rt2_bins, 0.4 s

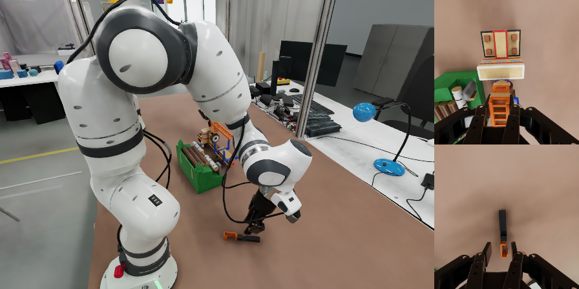R 326 -524 78, -30 14 -94, -44 -90 0, 40. L 411 62 186, 3 -27 -96, 99 10 0, 32. Camera 53 -936 716, 30 79 -53, 93 -36 0

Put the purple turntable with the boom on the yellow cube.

0 128 128 128 128 128 128 137 127 129 123 130 129 127 255
